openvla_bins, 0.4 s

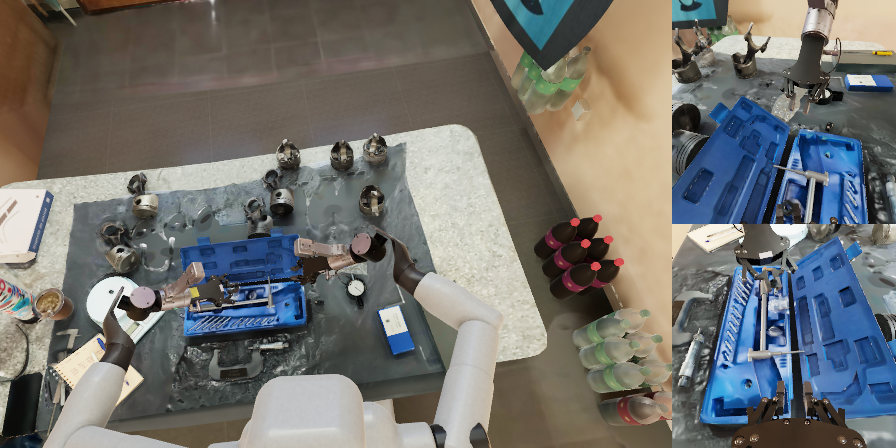R -117 142 1220, -80 31 51, -6 -89 45, 20. L -294 184 1208, 77 -6 64, 40 82 -41, 10. Camera 1264, -2 -45 -89

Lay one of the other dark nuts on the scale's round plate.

164 108 144 128 140 155 80 83 128 130 127 113 94 11
